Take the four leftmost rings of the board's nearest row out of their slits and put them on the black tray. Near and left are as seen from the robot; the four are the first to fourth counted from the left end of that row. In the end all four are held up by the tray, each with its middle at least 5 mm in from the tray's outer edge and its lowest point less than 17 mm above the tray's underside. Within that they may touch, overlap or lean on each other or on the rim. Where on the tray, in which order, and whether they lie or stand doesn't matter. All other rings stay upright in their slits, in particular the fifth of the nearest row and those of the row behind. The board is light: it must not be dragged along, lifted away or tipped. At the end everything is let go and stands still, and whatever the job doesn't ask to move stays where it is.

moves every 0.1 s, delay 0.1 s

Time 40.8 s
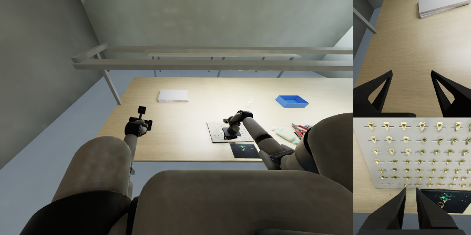C546 R591664351500600506600500502022e591588277 L443637367488566574597522497089e451607249

R492499503
R494499503
R497501501497500500500
R500504500496500499500e491496511
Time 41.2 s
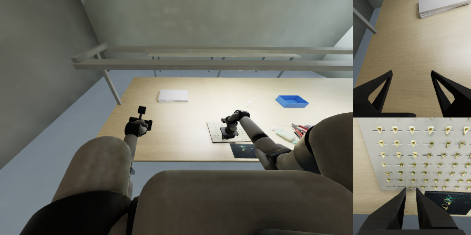C546 R588665351500600504600500502022e589588279 L443637367488566574597522497089e451607249

R500502501497500500500e492497508
R496500501
R499497501
R500497501
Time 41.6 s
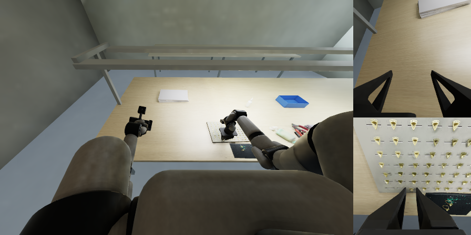C546 R588667352500600501600500503022e587587282 L443637367488566574597522497089e451607249

R500498500
R500498500
R500498500
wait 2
R501502499
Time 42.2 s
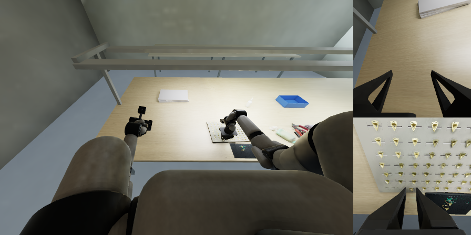C546 R587666352500600501600500503022e587587282 L443637367488566574597522497089e451607249

R501505499
R501506499
R501505501
R498505500
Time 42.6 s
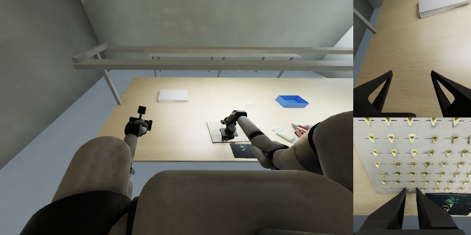C546 R588668351500600500600500502022e587587282 L443637367488566574597522497089e451607249

R498506498
R498505498
R498503499
R499503498
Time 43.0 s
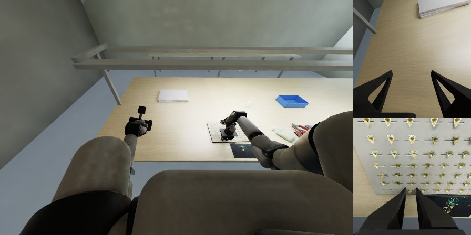C546 R588669351500600501600500502022e587587282 L443637367488566574597522497089e451607249

R499503498
R498503498500499500492
R499502498500499499492
R499502498500499500495
R499502498
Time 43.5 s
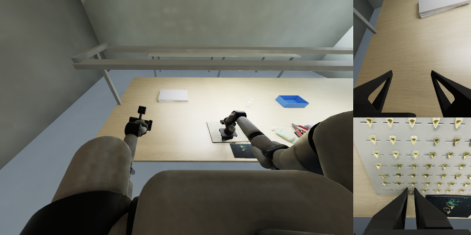C546 R588669351500600502600500503014e587587282 L443637367488566574597522497089e451607249

R499502498
R499501498
R499501498500500500493
R499501499500500500493
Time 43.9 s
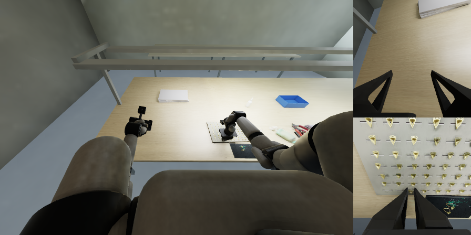C546 R588669351500600502600500503013e587587282 L443637367488566574597522497089e451607249

R500501498499500500495
hold
hold
R501496501500501500504
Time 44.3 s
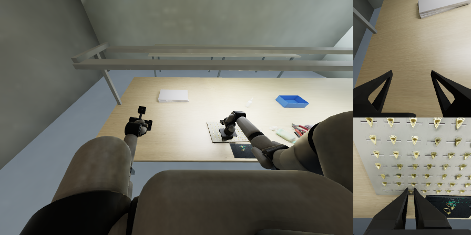C546 R588669351500600502600499503012e587587282 L443637367488566574597522497089e451607249

R502492503
R501488503
R501484502502500500500
R501482503505500500500
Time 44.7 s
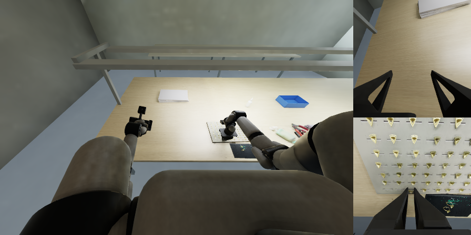C546 R587667352500600503600500503012e587588280 L443637367488566574597522497089e451607249

R503482502506500500500
R504489500504501499500
R503494500e499504495
R502496501
